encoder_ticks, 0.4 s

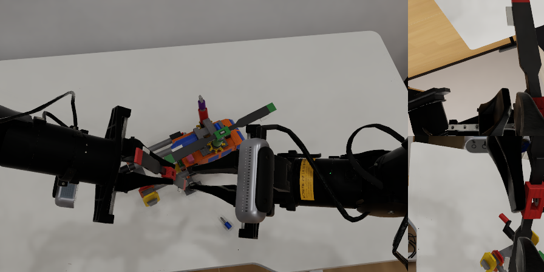R joints 37 102 -24 -39 -55 -9, 222 3 263, 30 87 -38, 94 -20 27, 17. L joints -19 95 -41 -77 50 -28, 233 57 271, -1 -82 -58, 94 -21 27, 14. Camera 19 24 718, 51 -6 -86, -11 -99 0
2464,3208,1770,1606,1418,1948,17,1836,3127,1585,1176,2620,1724,14

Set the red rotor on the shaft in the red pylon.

2488,3263,1714,1681,1586,2014,17,1788,3114,1428,1411,2680,1560,0
